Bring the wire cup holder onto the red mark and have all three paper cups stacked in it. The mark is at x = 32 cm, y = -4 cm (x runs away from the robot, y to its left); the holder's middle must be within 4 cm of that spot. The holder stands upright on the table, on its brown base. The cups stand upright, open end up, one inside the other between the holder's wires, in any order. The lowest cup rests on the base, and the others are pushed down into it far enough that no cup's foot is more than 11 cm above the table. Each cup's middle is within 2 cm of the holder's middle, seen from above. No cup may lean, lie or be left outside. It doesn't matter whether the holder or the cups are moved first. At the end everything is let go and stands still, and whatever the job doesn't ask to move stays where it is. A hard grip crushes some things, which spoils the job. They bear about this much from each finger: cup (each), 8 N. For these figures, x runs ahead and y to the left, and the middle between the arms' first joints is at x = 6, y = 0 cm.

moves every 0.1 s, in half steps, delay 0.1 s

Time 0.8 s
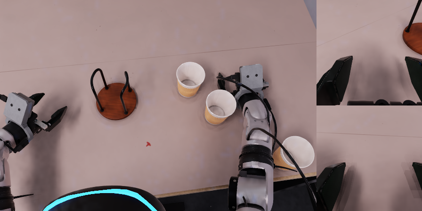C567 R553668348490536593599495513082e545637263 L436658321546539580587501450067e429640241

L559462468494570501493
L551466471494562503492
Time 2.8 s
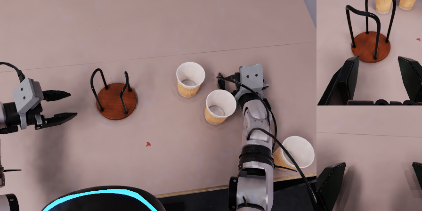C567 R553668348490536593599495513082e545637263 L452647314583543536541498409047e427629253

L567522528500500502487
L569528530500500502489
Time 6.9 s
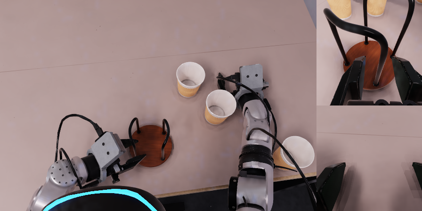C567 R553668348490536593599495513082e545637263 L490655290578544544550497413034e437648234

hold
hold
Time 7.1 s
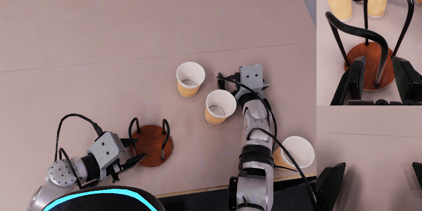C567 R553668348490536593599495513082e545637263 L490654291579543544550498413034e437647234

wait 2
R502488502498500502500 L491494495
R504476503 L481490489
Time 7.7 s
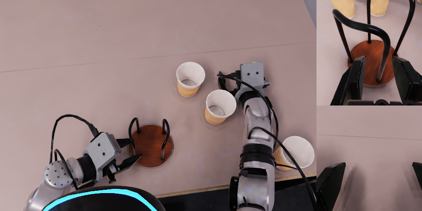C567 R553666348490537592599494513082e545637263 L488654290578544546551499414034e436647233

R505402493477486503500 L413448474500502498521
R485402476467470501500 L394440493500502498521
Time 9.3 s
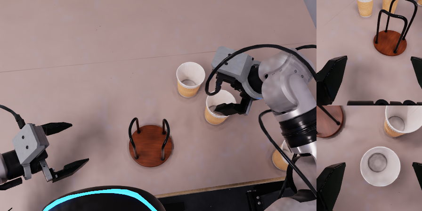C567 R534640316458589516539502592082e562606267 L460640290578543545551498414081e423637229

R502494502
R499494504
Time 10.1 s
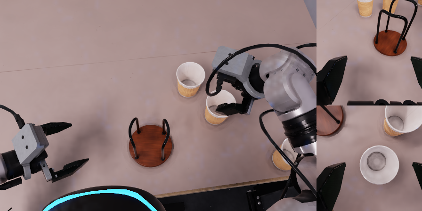C567 R535639316458589517539501592082e562604266 L459640290578543545551498414081e423636229

hold
hold
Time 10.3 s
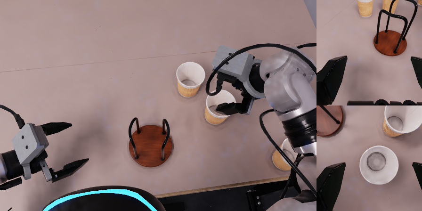C567 R535639316458589517539501592082e562604266 L459640290578543545551498414081e423636229

R502510502
R502518502
R501544506
R499562508
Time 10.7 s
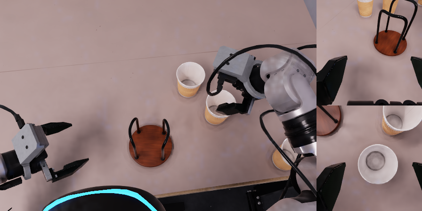C567 R535640316459589518540501592082e562605266 L459640290578543545551498414081e423636229

R497566506
R499558504
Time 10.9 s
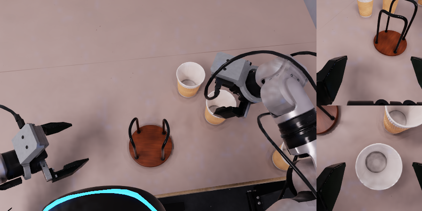C567 R535647317458589517540502592082e562608266 L459640290578543545551498414081e423636229

R498544502502498498495
R498534502500498500495
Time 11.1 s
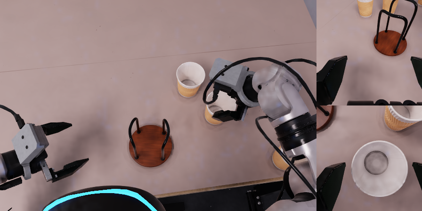C567 R535652317458589517540502591081e561611266 L459640290578543545551498414081e423636229

R498518502500498500495
R498512500500498500495
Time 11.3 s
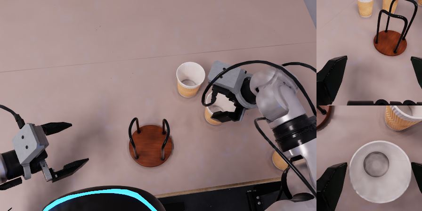C567 R535654317458589517540502592077e561612266 L459640290578543545551498414081e423636229

R500508498500498498495
R498506498500498500495
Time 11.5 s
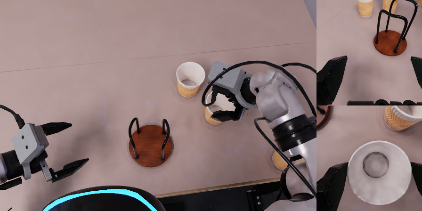C567 R535654317458589517540502591074e561612266 L459640290578543545551498414081e423636229

R498504498500498500495
R498504498498498500495
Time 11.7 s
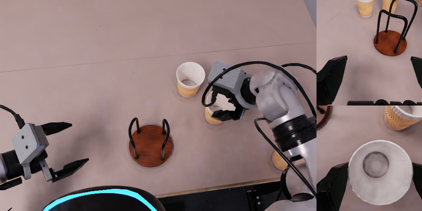C567 R535654317458589517540501592071e561612266 L459640290578543545551498414081e423636229

R498504498498498500495
R498504498
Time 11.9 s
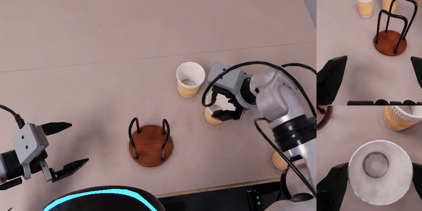C567 R535654317458589517540501592070e561612266 L459640290578543545551498414081e423636229

R498504498500500498508
R498504498
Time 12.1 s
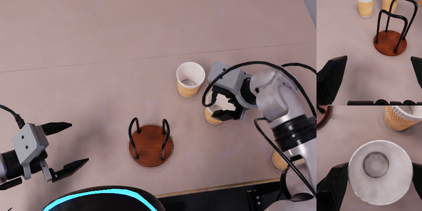C567 R535654317458589517540501592070e561612266 L459640290578543545551498414081e423636229

R498504498
R500504498
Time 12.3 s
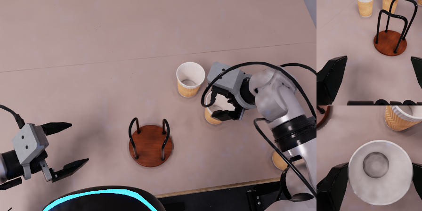C567 R535654317458589517540501592070e561612266 L459640290578543545551498414081e423636229

R500504498
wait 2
R500488498
R500476500
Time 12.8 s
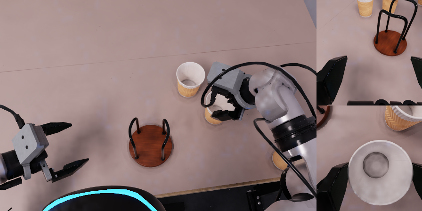C567 R535654317458589517540501592070e561612266 L459640290578543545551498414081e423636229

R493440493498496500500
R487404492502494500500
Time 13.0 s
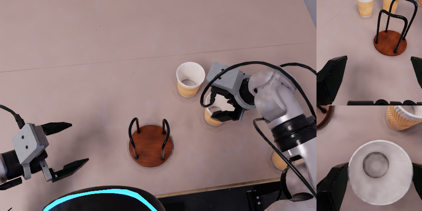C567 R534653317458590516540502592070e561611266 L459640290578543545551498414081e423636229

R463384473504482501500
R440384449502472502500
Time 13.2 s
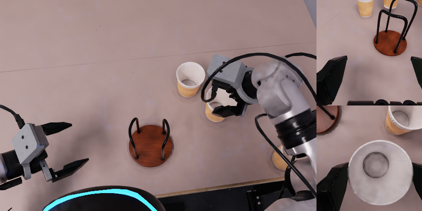C567 R533644316459590516537501593070e561607267 L459640290578543545551498414081e423636229

R423388433500466502500
R416394426498464502500e489432507
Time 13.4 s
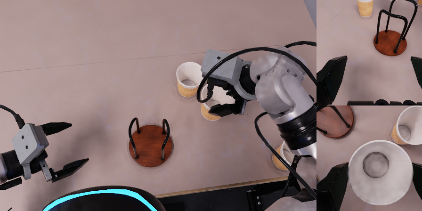C567 R527634312457590513528500596070e561602267 L459640290578543545551498414081e423636229

R419420426498466500500e485440508
R428448425494468499500
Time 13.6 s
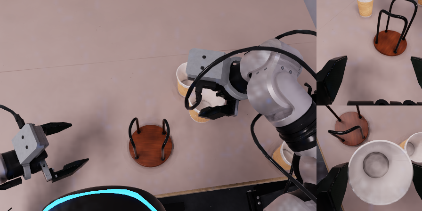C567 R519624306456589509517498599070e560597268 L459640290578543545551498414081e423636229

R446480442494478501500
R461488462498486502500
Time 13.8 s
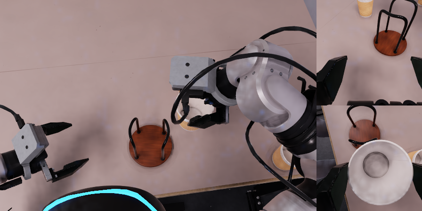C567 R513621300456590503507500600070e559593269 L459640290578543545551498414081e423636229

R480492481500494502500
R491488495e498486498
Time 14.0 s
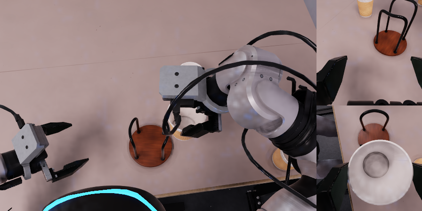C567 R511621296456590499504503600070e558593270 L459640290578543545551498414081e423636229

R498488502e501486494
R498492502
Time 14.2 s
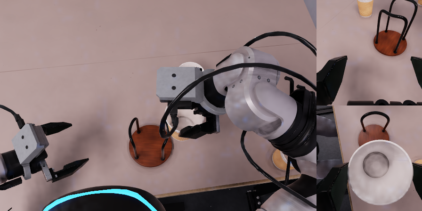C567 R510621296456590499502502600070e557593270 L459640290578543545551498414081e423636229

R499494504
R499490504
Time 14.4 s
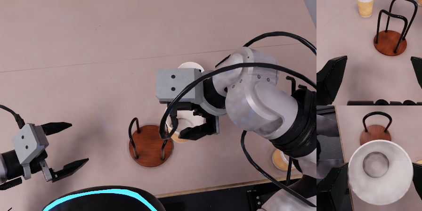C567 R509621295456590498502503600070e558592270 L459640290578543545551498414081e423636229

R499490504
R499492504
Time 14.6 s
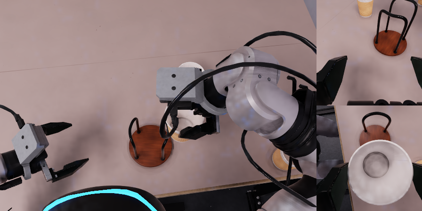C567 R510620296456590499502502600070e558592270 L459640290578543545551498414081e423636229

hold
hold
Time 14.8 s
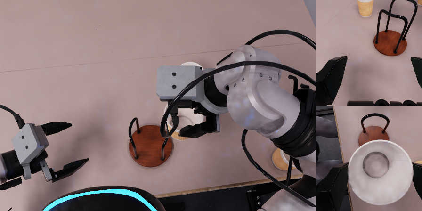C567 R509620296455589500502502600070e558592270 L459640290578543545551498414081e423636229

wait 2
R486502500
R472502500
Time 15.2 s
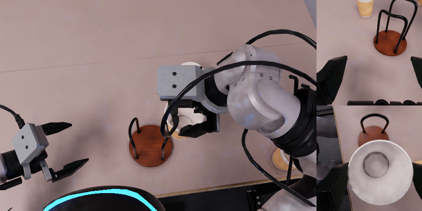C567 R509620296455589500502501600070e558591270 L459640290578543545551498414081e423636229

R441504500500504500500
R421506499498506498500
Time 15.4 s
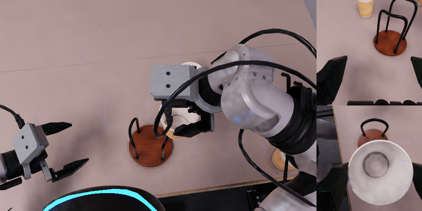C567 R507619296455589500502501600070e556591271 L459640290578543545551498414081e423636229

R427520500498506498500e440502542
R447534505498510498500e453512530
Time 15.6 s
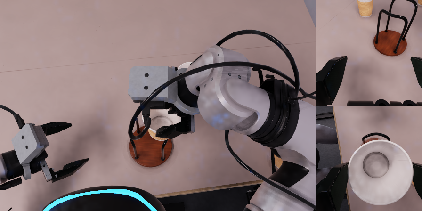C567 R498620296454589500501500600070e549592277 L459640290578543545551498414081e423636229

R473556502498508498500
R488570498
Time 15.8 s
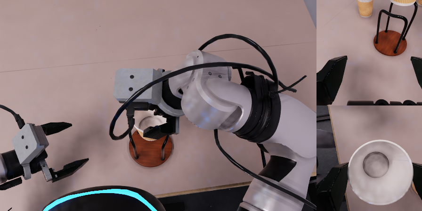C567 R493623296455589501504501600070e546593279 L459640290578543545551498414081e423636229

R500578500
R498580500
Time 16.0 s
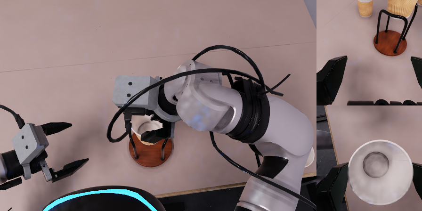C567 R493629296456590500506503600070e545597280 L459640290578543545551498414081e423636229

R497570504
R495556503506496503500
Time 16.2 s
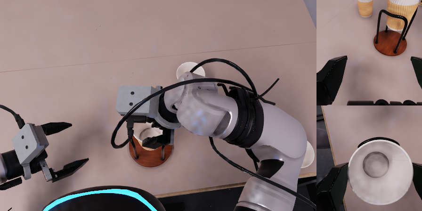C567 R493638296456590499507504600070e546604280 L459640290578543545551498414081e423636229

R494548503506496503500e509524491
R496550501e509520491
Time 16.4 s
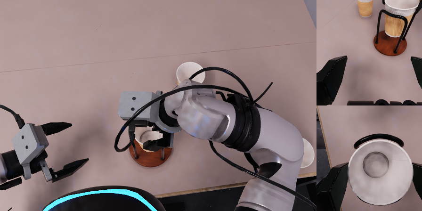C567 R493643297455589501507502600070e547608279 L459640290578543545551498414081e423636229

R497548495
R497544495
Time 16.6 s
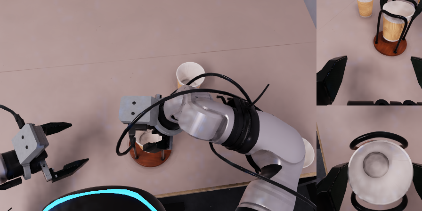C567 R493647296455589501506502600070e547610278 L459640290578543545551498414081e423636229

R496524497
R496512499
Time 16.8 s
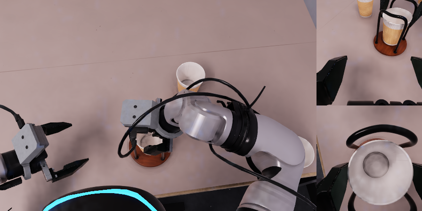C567 R493651296455589500506503600070e548611278 L459640290578543545551498414081e423636229

R498504498502498500514
R498502498502498500513
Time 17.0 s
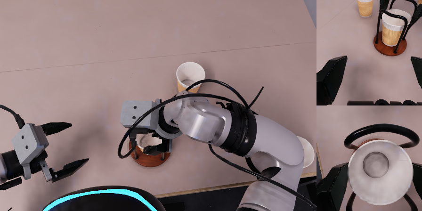C567 R493651296455589501506502600072e548612278 L459640290578543545551498414081e423636229

R498502498500498500507
R498502498
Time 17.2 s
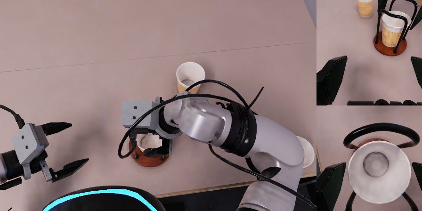C567 R493651296455589501506502600081e548612278 L459640290578543545551498414081e423636229

hold
hold
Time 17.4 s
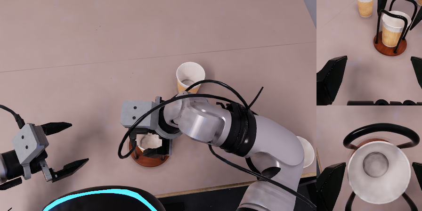C567 R493651296455589501506502600081e548612278 L459640290578543545551498414081e423636229

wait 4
R500488498
R500474500
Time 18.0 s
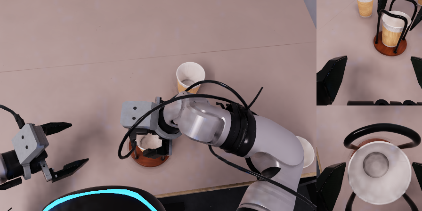C567 R493652296455589501505502600081e548612278 L459640290578543545551498414081e423636229

R500438500
R500408502
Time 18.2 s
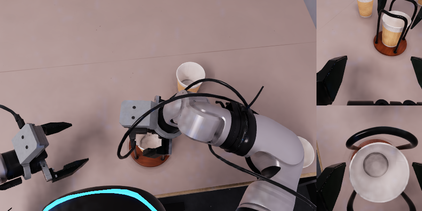C567 R493649296455589501505501600081e547610278 L459640290578543545551498414081e423636229

R522402531500514502500
R544412561497528504500
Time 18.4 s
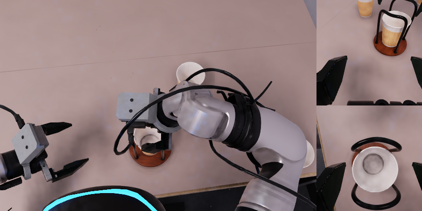C567 R492642297455589502504499600081e547606279 L459640290578543545551498414081e423636229

R565446598499542508500
R573474615501546510500e516468486
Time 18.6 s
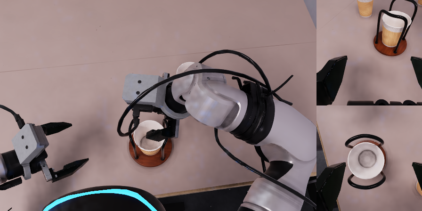C567 R497633303454589506513501599081e549599278 L459640290578543545551498414081e423636229

R579508626503548508500e507492495
R581526628503548508500
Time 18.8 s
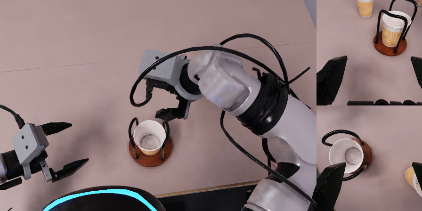C567 R501632310453588510524501597081e550597277 L459640290578543545551498414081e423636229

R573538615505542507500
R569542601505538507500
